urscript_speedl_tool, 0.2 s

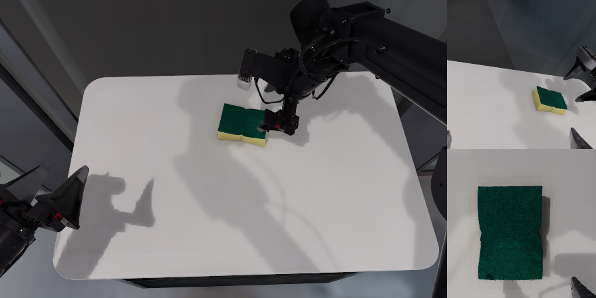R 86 550 362, -42 91 7, 20 1 98, 87. L -232 446 183, 40 21 89, 85 -45 -27, 88. Camera 641, 0 90 44, 100 0 0

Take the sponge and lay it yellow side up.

speedl(in_tool([-0.015, -0.002, 0.125, -0.02, -0.03, 0.03]), a=5) # right
rq_move(1) # right
speedl(in_tool([0.000, 0.000, 0.000, 0.00, 0.00, 0.00]), a=5) # left
rq_move(0) # left
